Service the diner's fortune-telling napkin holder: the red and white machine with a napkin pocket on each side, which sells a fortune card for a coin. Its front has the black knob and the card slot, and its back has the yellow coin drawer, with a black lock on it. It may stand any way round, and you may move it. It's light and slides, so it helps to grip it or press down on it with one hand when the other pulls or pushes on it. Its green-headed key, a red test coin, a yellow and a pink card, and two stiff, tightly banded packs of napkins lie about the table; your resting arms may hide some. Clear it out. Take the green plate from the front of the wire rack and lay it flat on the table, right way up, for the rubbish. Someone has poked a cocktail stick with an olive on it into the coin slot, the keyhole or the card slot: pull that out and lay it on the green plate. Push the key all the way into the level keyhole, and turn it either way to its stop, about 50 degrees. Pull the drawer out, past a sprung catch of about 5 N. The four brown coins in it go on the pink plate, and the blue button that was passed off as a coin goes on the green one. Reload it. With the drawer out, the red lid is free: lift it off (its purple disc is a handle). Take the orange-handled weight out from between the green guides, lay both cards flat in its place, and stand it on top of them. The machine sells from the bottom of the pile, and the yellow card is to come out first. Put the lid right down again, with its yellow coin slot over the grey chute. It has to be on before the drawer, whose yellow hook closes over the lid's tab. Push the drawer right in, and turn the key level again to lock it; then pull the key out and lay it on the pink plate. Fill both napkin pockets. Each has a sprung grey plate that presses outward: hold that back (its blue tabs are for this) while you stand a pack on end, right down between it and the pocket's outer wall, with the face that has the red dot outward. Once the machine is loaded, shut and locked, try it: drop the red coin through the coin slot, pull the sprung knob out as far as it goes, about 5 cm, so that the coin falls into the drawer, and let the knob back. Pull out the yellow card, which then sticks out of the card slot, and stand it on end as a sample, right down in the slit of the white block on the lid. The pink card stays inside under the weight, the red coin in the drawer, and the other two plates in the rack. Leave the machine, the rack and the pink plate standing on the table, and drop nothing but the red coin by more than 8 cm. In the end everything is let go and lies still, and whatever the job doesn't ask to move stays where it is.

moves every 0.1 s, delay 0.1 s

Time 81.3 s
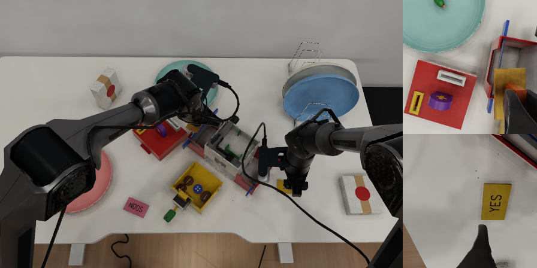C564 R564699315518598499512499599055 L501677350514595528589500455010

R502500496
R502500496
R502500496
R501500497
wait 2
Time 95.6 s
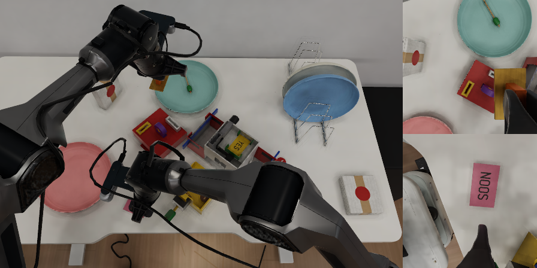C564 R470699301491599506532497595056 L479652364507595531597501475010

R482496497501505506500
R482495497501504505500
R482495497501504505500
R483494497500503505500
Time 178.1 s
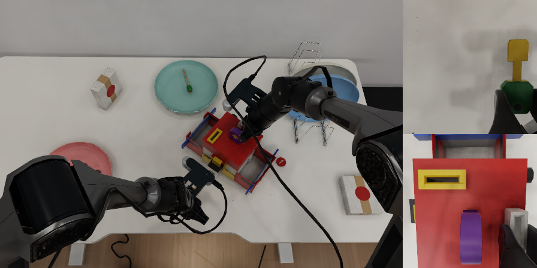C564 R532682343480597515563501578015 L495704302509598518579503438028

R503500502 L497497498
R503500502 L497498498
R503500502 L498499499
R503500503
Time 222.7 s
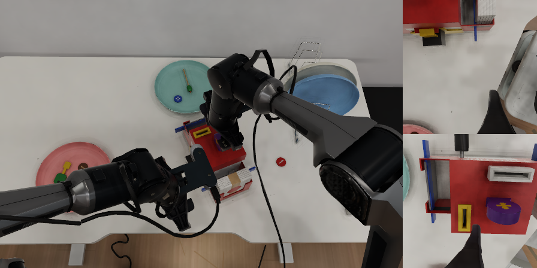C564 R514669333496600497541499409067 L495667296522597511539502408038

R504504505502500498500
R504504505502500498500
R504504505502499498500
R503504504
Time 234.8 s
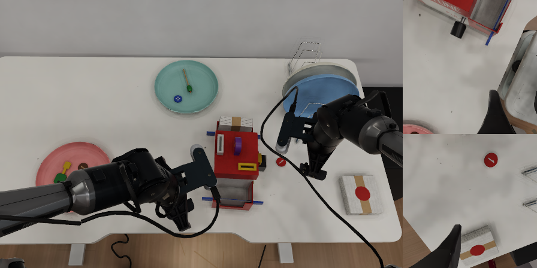C564 R571674322517598513534482592099 L495667296522597511539502408038

R531505497504505497500
R531505496504505497500
R534507494504506497500
R540508492505507496500
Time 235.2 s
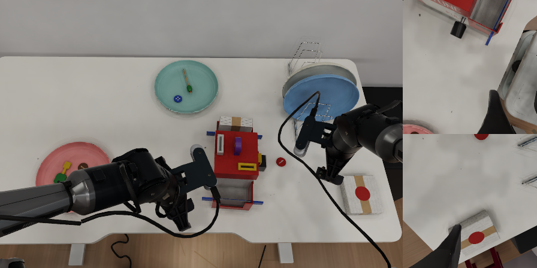C564 R583676320522597515541478589099 L495667296522597511539502408038

R530506495504505497500
R530506493504504497500
R533507491504505497500
R539509487504506497500
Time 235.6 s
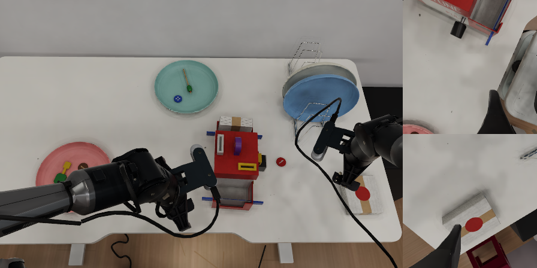C564 R594678318526595516546473584099 L495667296522597511539502408038

R528507491503504497500
R526507488503503498500
R528509483503504498500
R532511478503505498500
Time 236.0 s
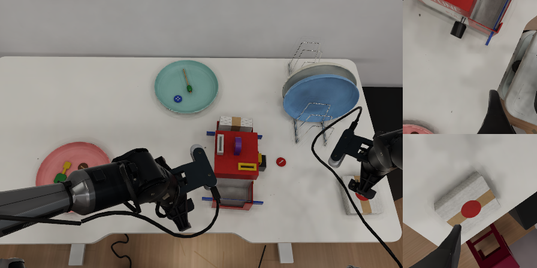C564 R605681314530594517551469580099 L495667296522597511539502408038

R523508484503503498500
R520508481503503499500
R519510475503503500500
R521513468503504500500
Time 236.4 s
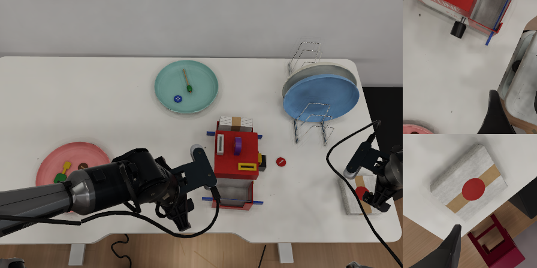C564 R614684307533593517555466576099 L495667296522597511539502408038

R515510477502502500500
R508508485507504503500
R504508489512505506500
R499506495518506508500
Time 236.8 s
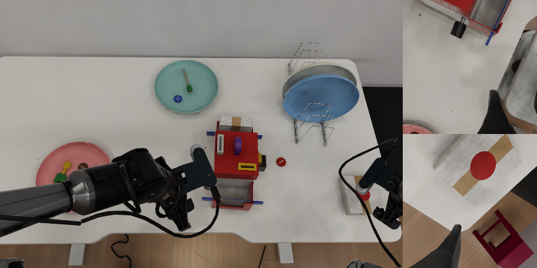C564 R619687299533593519560464571099 L495667296522597511539502408038

R495502503521507509500
R491504492518508509500
R488507477513507509500
R489508473508505507500
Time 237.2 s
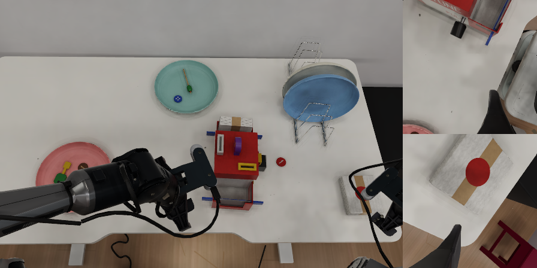C564 R619689296528590533571457556099 L495667296522597511539502408038

R486509477508506509500
R483510481510507512500
R484508488508505510500
R487509497510506512500
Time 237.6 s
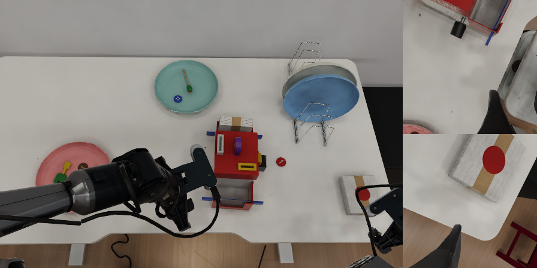C564 R616691288523589539579460546099 L495667296522597511539502408038

R490510504512508515500
R492511507514510518500
R493510508515510518500
R496509509516511517500
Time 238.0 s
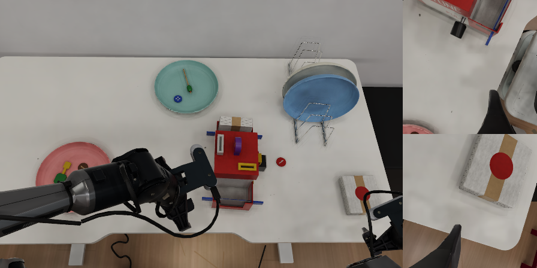C564 R613695287513588547589469533099 L495667296522597511539502408038

R497509509516511517500
R497505508512508512500
R498504508511507511500
R497504507511507511500
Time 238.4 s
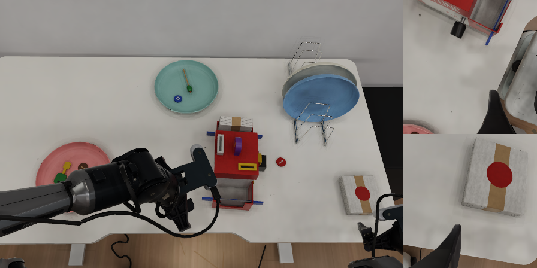C564 R613698289505582557597481518099 L495667296522597511539502408038

R498504507510507511500
R497504507511508511500
R497505507512508512500
R498504507511508511500
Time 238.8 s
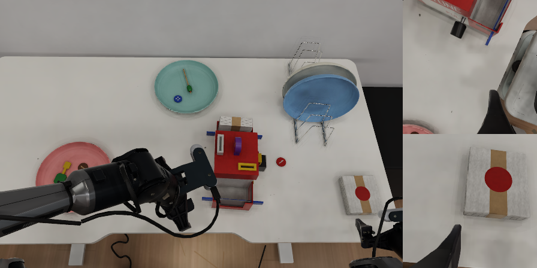C564 R613700291501576565600493506099 L495667296522597511539502408038

R498501506508505507500
R498499505505502504500
R498498504504501502500
R498498503503500501500
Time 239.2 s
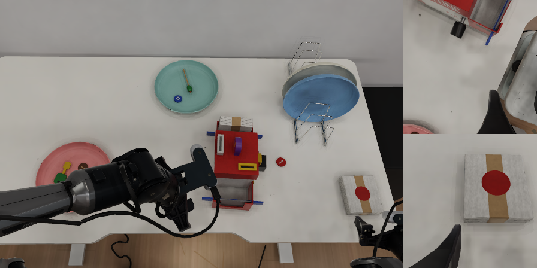C564 R613701292500573568600499502099 L495667296522597511539502408038

R497498503503500501500
R497498503503500501500
R498498503
R499499502
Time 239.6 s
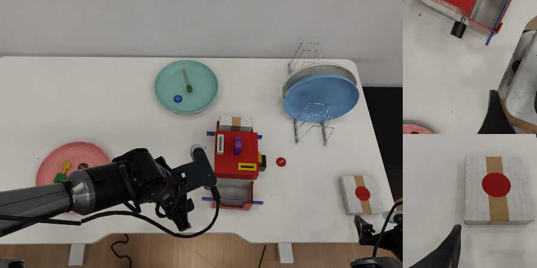C564 R613701292499572569600499502099 L495667296522597511539502408038

hold
hold
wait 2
R498504513
R497509527
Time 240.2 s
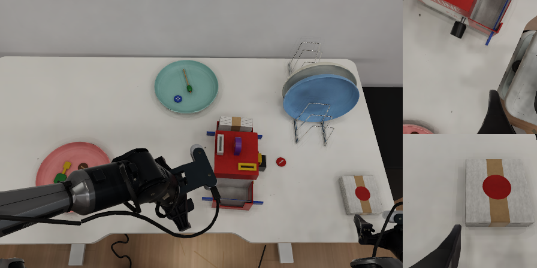C564 R613701293499571570600500502099 L495667296522597511539502408038

R497512531
R500513528
R503513517
R504513508
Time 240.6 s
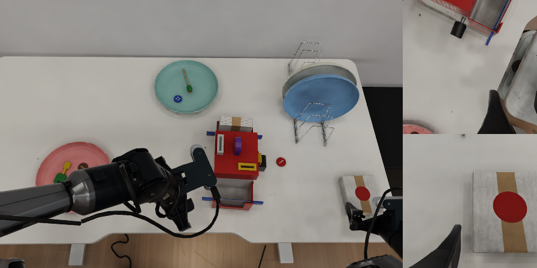C564 R610704302497571570600501502099 L495667296522597511539502408038

R504516502
R503518501
R503518501
R503517501
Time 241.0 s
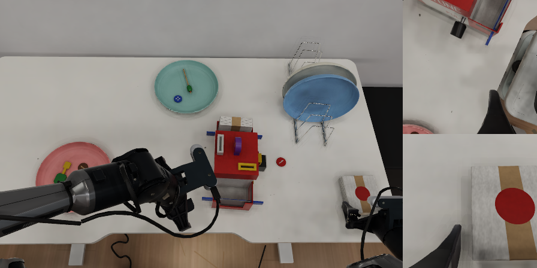C564 R611710303498571570600501501099 L495667296522597511539502408038

R503511501
R502505501
R502502501
R501501501
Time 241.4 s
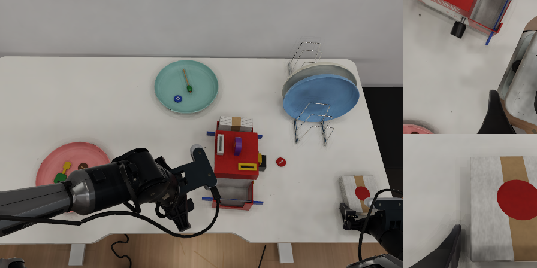C564 R611713303498571570600501501099 L495667296522597511539502408038

R501501501500500499483
R501501501500500499483
R501501500500500499491
R501501500499499499495
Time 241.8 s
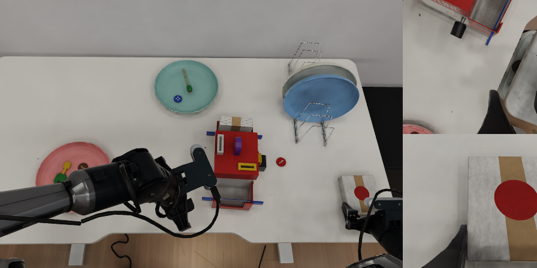C564 R611713303499571571600500501088 L495667296522597511539502408038

R501501500499500499495
R501501500499500500495
R501488499499500500505
R501476498
R500466498
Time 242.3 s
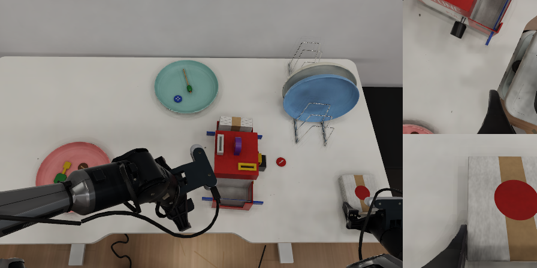C564 R612711303500571570600499502088 L495667296522597511539502408038

R496462498
R495474498
R495487497
R495495497
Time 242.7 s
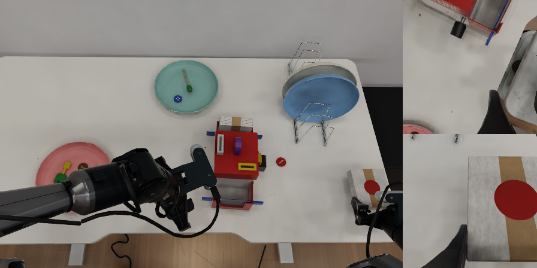C564 R613701304500571570600499501088 L495667296522597511539502408038

R496497497
R496497497
R497497498
R497497498
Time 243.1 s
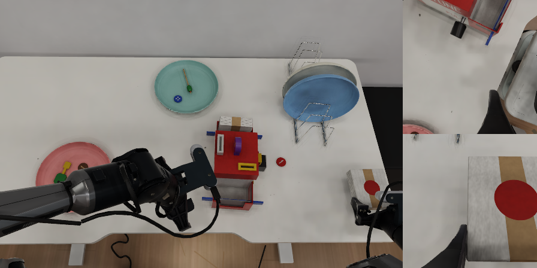C564 R612701303499571570600499502088 L495667296522597511539502408038

R499498499
hold
hold
hold
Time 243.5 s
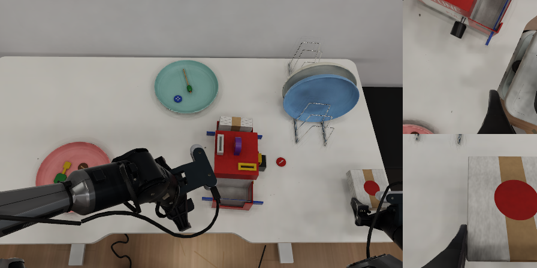C564 R612701303499572570600500502088 L495667296522597511539502408038

R499501501496496495500 L502507502507501498469
R498502502491491490500 L504513504514502495469
R497501503487488486500 L504520515518505493483
R498500503485487484500 L505523525519508492500
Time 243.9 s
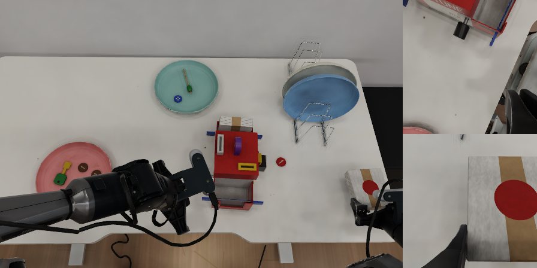C564 R611700303500575566600494507088 L495671296523595519537509408005

R498497503486488484500 L505526528516513492500
R498495504486488484500 L505529528512516493500
R495491505487488483500 L513520521507512487500
R492487505487488483500 L522509515505508482500
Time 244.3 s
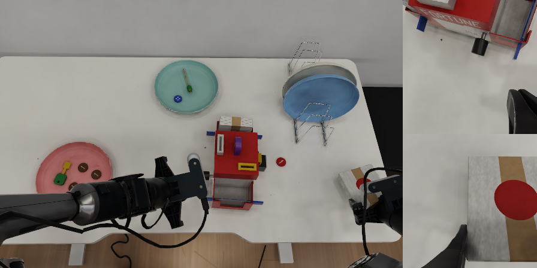C564 R610699305506585552593476527088 L496680305536588531525523406002

R486482505488487483500 L523503509503508480500
R481478505489487484500 L520504505501508480500
R473478502490485486500 L511511496499513483500
R468479498491484489500 L504516489498516486500
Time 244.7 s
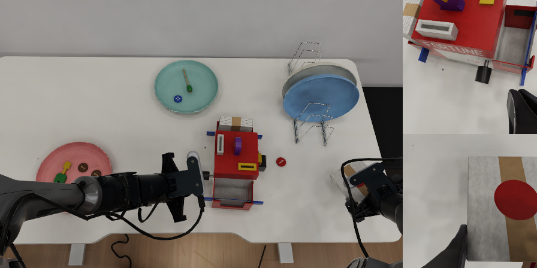C564 R603692305515589543581464546088 L502681307557577529519522404002

R476486497494489493500 L501512489499512490500
R479489494493488494500 L500511485497512490500
R479490492493485493500 L499511481495513488500
R475489489492481493500 L499517481492514485500
